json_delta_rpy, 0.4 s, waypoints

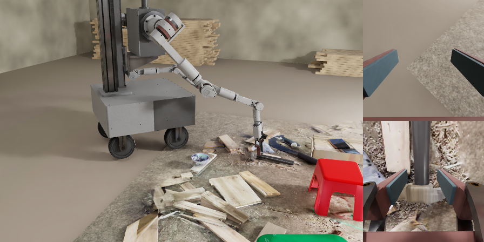R 626 -517 49, 12 -13 -98, -77 -63 -1, 50. L 646 395 238, 75 1 -66, 0 -100 -2, 78. Base. Camera -604 -2114 972, 37 86 -34, 92 -39 0

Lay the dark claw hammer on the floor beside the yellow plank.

{"right": {"position": {"x": 0.2, "y": -0.6, "z": -20.7}}, "left": {"position": {"x": -0.1, "y": 0.2, "z": 0.0}}}
